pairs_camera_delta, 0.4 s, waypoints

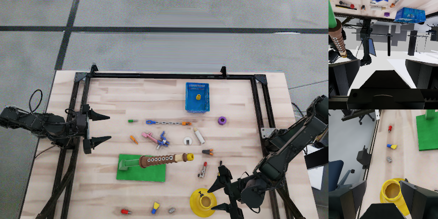R 173 326 843, -75 49 43, -9 -73 68, 57. L -220 70 902, 97 -7 25, -18 -86 47, 79. Camera 1045, 0 -42 -91

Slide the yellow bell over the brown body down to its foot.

R: position x=+27 y=+16 z=+35 rotation rx=+17.2 ry=+2.1 rz=-3.4 grip=+1 | L: position x=+0 y=+0 z=+0
